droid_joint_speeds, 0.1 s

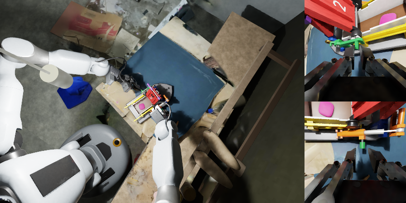R joints 42 74 -111 82 70 -19 -20, 552 -25 102, 21 27 -94, 98 -1 21, 27. L joints -12 -33 86 -83 -21 -23 11, 530 176 73, 39 -70 -60, -83 1 -56, 14. Camera 463 -40 1087, 8 11 -99, 81 -59 0

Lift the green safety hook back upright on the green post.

[0.00, 0.00, 0.00, 0.00, 0.00, 0.00, 0.00, 0.73, 0.02, 0.00, 0.00, 0.01, 0.01, -0.01, -0.03, 0.93]
